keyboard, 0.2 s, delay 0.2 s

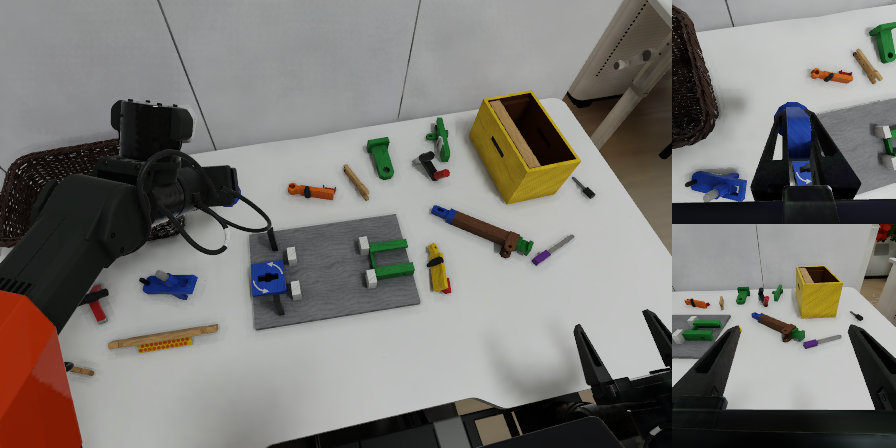R 355 513 151, -19 -5 98, 98 2 19, 92. L -174 482 359, 13 72 68, 99 -15 -4, 14. Camera 671, 0 86 51, 100 0 0

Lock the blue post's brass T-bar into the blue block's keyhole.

L> d10 f12 s11 k2 e13 j5 x14
